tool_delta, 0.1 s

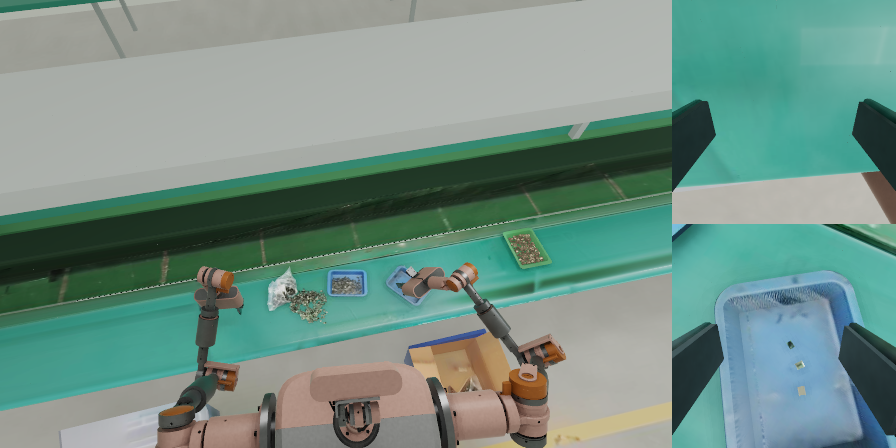R 247 1324 624, -36 82 44, 77 0 63, 65. L -422 1299 493, 0 100 -2, 100 0 8, 78. Camera 1386, -2 83 56, 100 2 0

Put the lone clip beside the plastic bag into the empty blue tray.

R503493462500500500513 L500500500
